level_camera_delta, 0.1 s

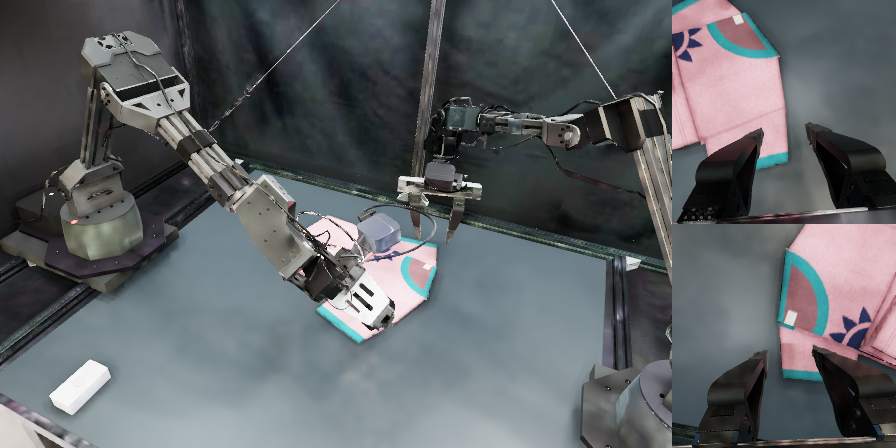R 194 534 724, -7 91 -41, -98 2 21, 45. L 70 538 531, 55 75 38, 60 -3 -80, 45. Camera 588, 1 57 82, 100 -2 0

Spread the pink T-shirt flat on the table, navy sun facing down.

R507503500500496500499 L494504500500502500499
